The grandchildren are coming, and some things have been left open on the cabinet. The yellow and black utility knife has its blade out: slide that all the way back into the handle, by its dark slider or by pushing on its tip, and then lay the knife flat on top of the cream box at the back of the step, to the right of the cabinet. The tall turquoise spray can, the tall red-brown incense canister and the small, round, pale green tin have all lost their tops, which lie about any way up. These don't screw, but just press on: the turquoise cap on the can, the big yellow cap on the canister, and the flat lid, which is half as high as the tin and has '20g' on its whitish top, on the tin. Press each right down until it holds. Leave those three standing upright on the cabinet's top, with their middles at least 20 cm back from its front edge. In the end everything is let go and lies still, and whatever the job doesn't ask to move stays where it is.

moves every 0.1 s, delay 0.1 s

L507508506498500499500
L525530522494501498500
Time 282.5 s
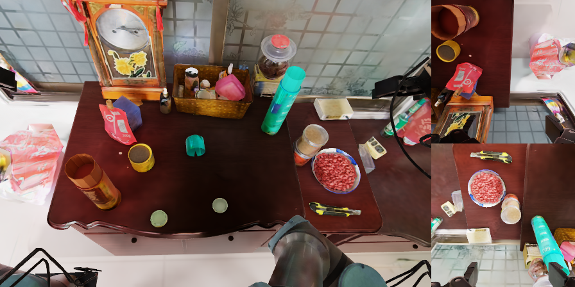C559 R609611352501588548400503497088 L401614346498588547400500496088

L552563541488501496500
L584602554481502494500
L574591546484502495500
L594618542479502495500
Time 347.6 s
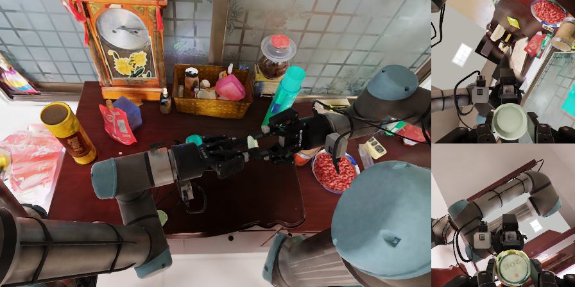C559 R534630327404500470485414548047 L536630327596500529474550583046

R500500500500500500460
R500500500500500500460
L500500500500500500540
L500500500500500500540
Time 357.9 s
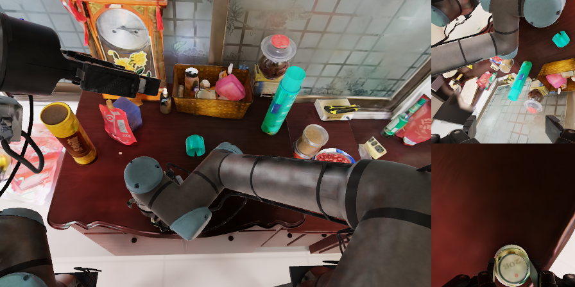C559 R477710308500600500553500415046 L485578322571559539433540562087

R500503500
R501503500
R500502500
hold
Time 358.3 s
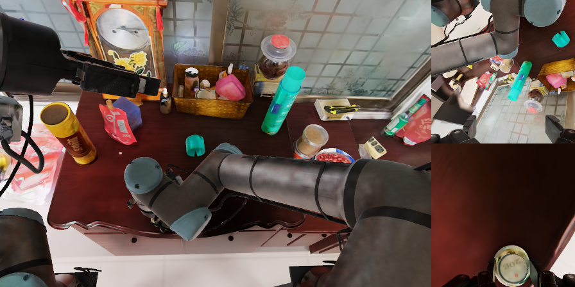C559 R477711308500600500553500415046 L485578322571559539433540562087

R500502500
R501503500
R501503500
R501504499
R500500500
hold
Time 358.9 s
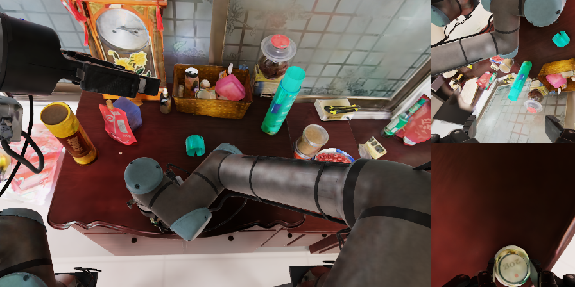C559 R477711309500600500553500415046 L485578322571559539433540562087

R500499500
R500498500
R500497500
R500497500
R500495500
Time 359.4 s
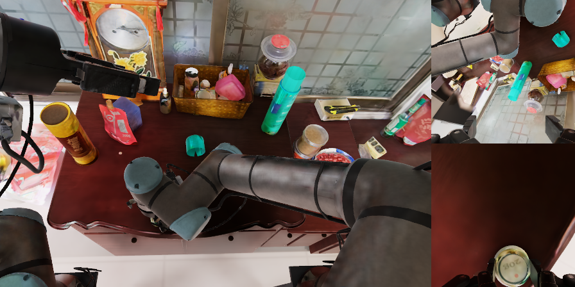C559 R477711308500600500553500415046 L485578322571559539433540562087

R499492500
R499480501
R499468501
R499471501
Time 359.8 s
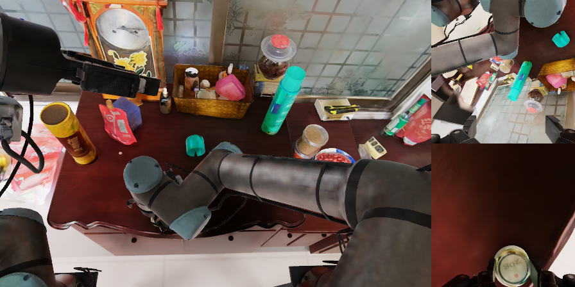C559 R478709308501600500553499415046 L485578322571559539433540562087

R499476501
R499485501
R499491501
R499494501
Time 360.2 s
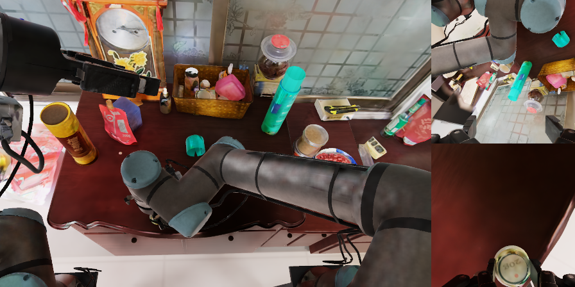C559 R478704308501600500553499415046 L485578322571559539433540562087

R499496501
R499497501
R499498501
hold
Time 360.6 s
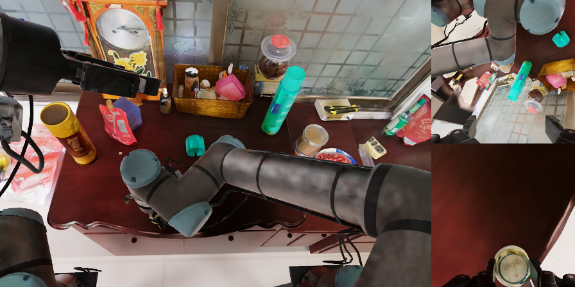C559 R477703309500600500553500415046 L485578322571559539433540562087

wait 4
R496501515500502500490
R486501553500508500490
R479502604500515500490
R478505650500521500490
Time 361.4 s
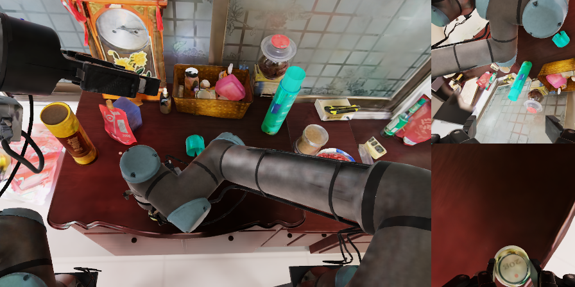C559 R476702313500600500551500414046 L485578322571559539433540562087

R484505631500518500490
R493509639500519500490
R500509615500515500490
R503508584500511500490
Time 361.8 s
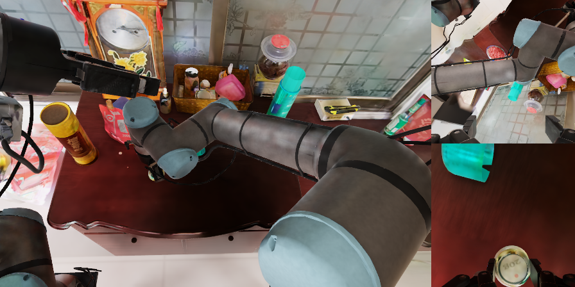C559 R472703346500600500537500407046 L485578322571559539433540562087

R503506554499507500490
R503504529499504500490
R501503514
R501502506
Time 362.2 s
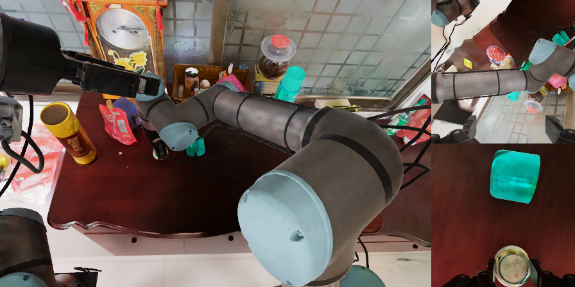C559 R473704362500600500530500405046 L485578322571559539433540562087

R500502502
hold
hold
hold
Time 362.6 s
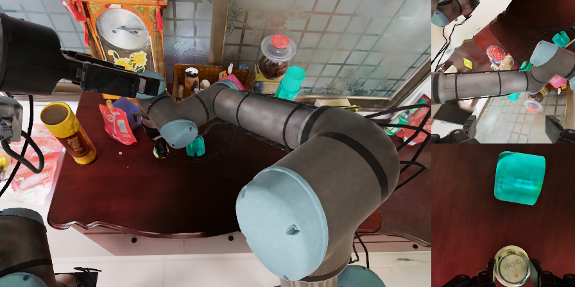C559 R474705363500600500530500404046 L485578322571559539433540562087

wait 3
R500504499
R500509499
R500513500
R500516500
R500515500
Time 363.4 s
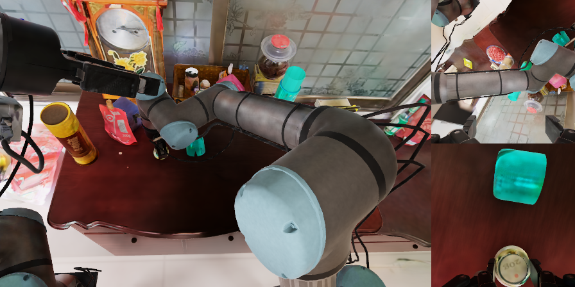C559 R474706363500600499530500404046 L485578322571559539433540562087

R500513500
R500510500
R500508500
R500505500500500500520
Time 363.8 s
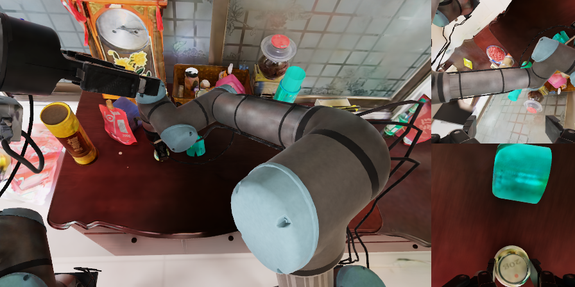C559 R474709363500600499530500404046 L485578322571559539433540562087

R500504500500500500520
R500502500500500500520
R500501500500500500520
R500501500500500500519
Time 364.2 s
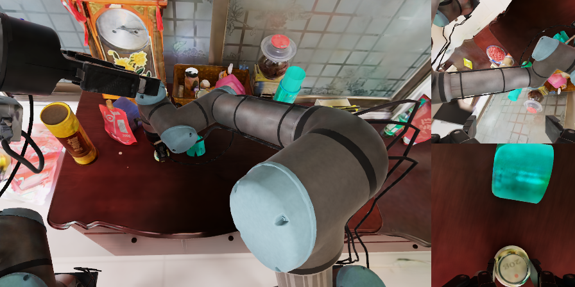C559 R474710363500600499530500404054 L485578322571559539433540562087

hold
R500492500500500500512
R500482500500500500512
R505467500500503499522
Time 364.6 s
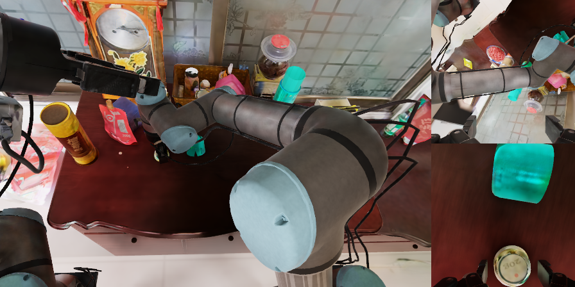C559 R474710363500600499530499404066 L485578322571559539433540562087

R508452501500506498522
R511452501499508497515
R514455501499510496510
R511467502499508497500
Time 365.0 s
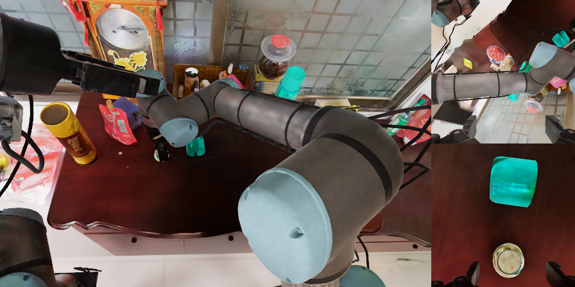C559 R475702362501600499526498404086 L485578322571559539433540562087

R508478502499505498500
R505486502500503499500
R503492502
R502494502
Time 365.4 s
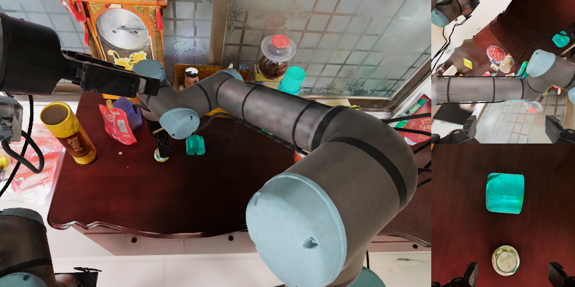C559 R477696362503600497521497402088 L485578322571559539433540562087

R501496502
R501496501
R500498501
hold
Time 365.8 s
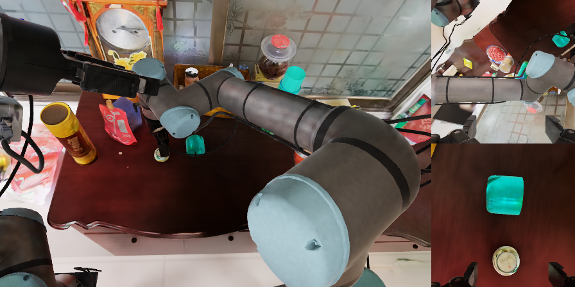C559 R478695363503600498521497402088 L485578322571559539433540562087

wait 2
R500501500499501500500
R502502502498505499500
R504503504497510498500
R508504507495517497500
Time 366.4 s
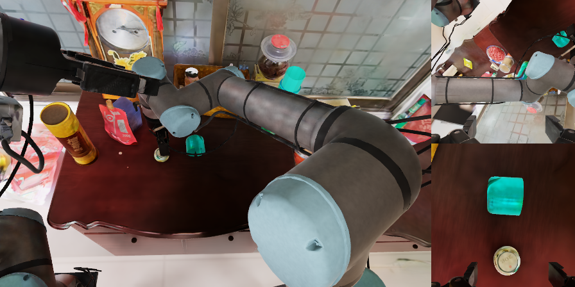C559 R478695363503600498519497402088 L485578322571559539433540562087

R511506509493524496500
R514506512491530494500
R517507514489536492500
R520507515488541490500
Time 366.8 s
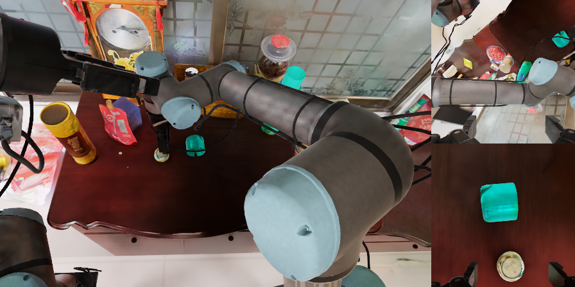C559 R480695365505600492501492400088 L485578322571559539433540562087

R523506516487546488500
R525505516486549486500
R527503516486551484500
R528502515486552482500
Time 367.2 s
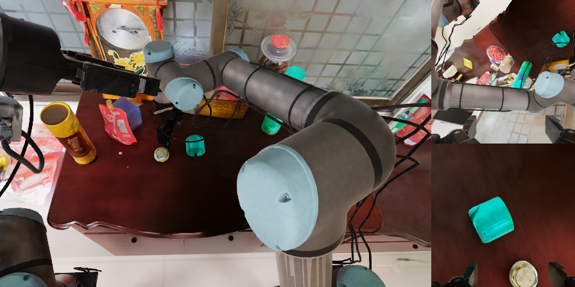C559 R485696369509597478464483408088 L485578322571559539433540562087

R528500515486552480500
R528499514486551479500
R527498513487549479500
R525497511488546479500
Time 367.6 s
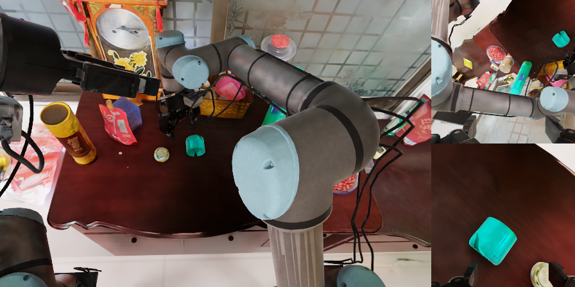C559 R492696373510592463427482434088 L485578322571559539433540562087

R523496510489542479500
R521495508489537480500
R518496507491532483500
R515496505492526486500
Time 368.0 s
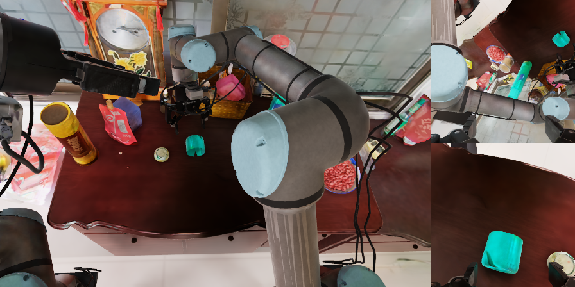C559 R498695375510586450406491466088 L485578322571559539433540562087

R511498504494519489500
R507499502496512493500
R504500501497507496500
R502501500498503498500
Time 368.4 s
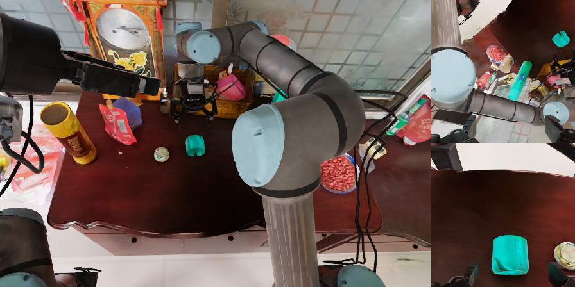C559 R501694376508583444401499484088 L485578322571559539433540562087

hold
R500502499
R500502499
hold
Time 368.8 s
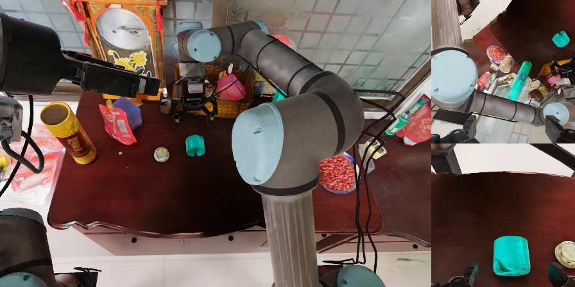C559 R501694376508582443401500486088 L485578322571559539433540562087

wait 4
R500504497
R499508495
R500512492
R500514490
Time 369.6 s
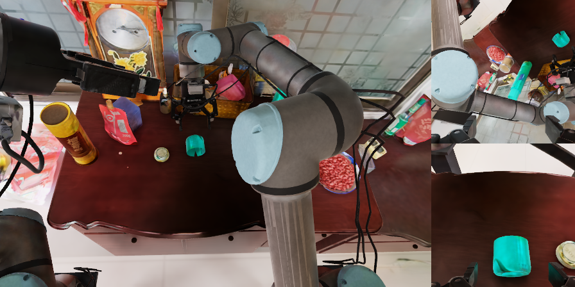C559 R502695376508581443401500486088 L485578322571559539433540562087

R500515488
R501515488
R501515488
R501515488
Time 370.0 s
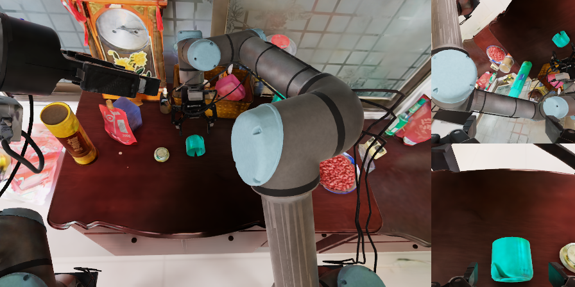C559 R502699373508581442401500485088 L485578322571559539433540562087

R501515488
R501515488
R502515488
R502515488
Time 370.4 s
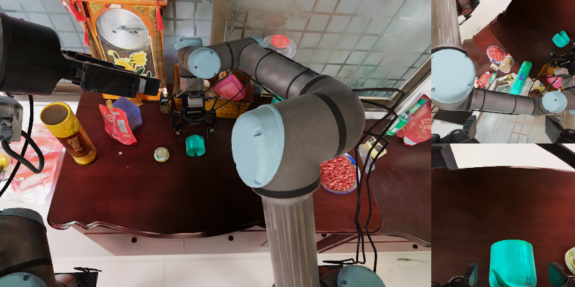C559 R502703370508581442401500485088 L485578322571559539433540562087

R501512489
R501510491
R500507493
R500505495
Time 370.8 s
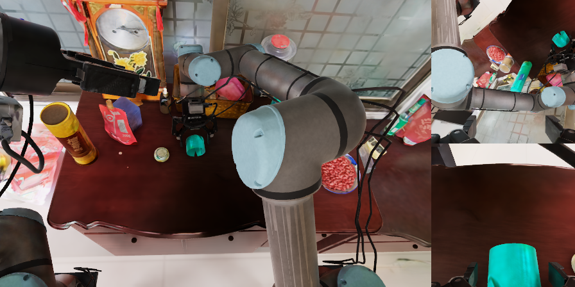C559 R502707368508581442401500485088 L485578322571559539433540562087

R500503496501500500460
R500501498501500500460
R500500499501500500460
hold
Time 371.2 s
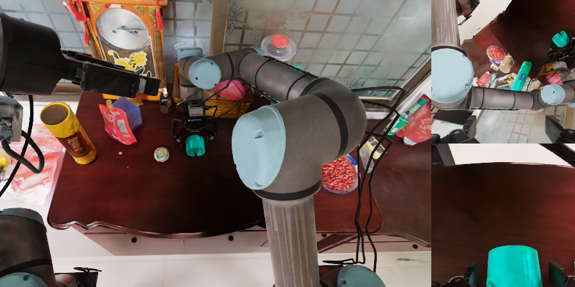C559 R502708367508582443401500485083 L485578322571559539433540562087

R500498500501500500460
R500498500500500500460
R501486500501501500460
R501475501501501499460
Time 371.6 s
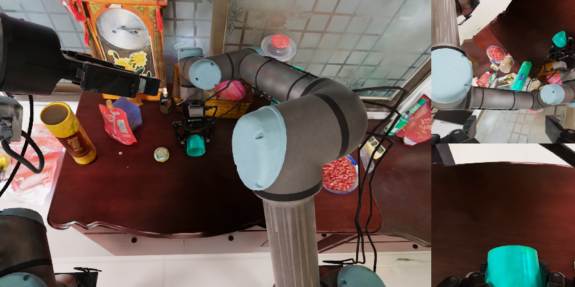C559 R502708366508582443401500485062 L485578322571559539433540562087

R513458506506504497460
R524444512512507495490
R535435517517511493490
R544431520521513491490
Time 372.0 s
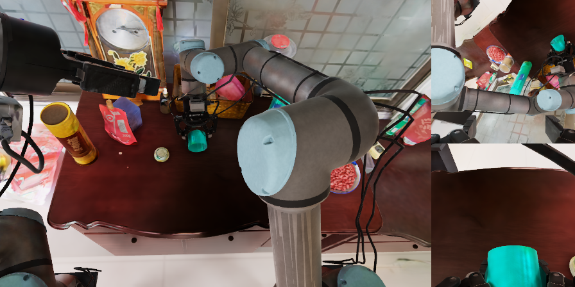C559 R505699367509584447401503488062 L485578322571559539433540562087

R548429522524514490490
R550428523525515489490
R551427524525515489490
R540444518519512492490
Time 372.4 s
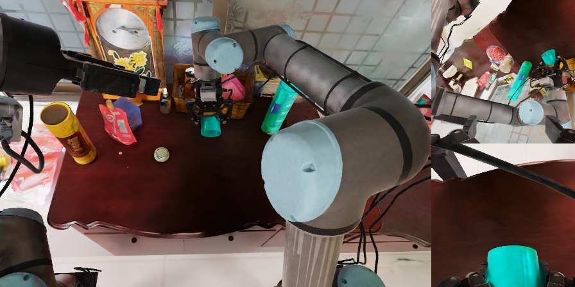C559 R516683372511592462401512501062 L485578322571559539433540562087

R540444519519512492490
R541443519520512492490
R545438521522513491490
R549432522524514490490
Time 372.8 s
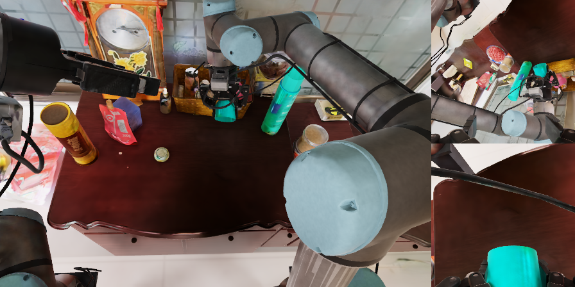C559 R526668377515596477403519513062 L485578322571559539433540562087

R551429523525515490490
R552428524525515489490
R552427524526516489490
R540444518519512492490
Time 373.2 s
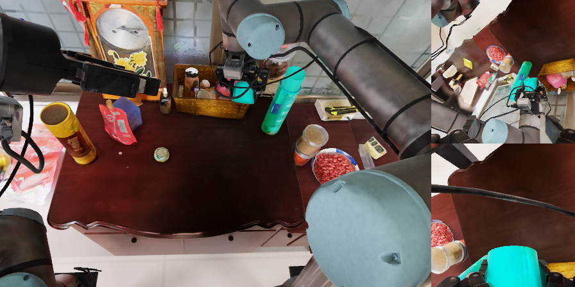C559 R538652382523597494407523529062 L485578322571559539433540562087

R539445518519512492490
R538445518519511493490
R537447518518511493490
R535449517517510493490
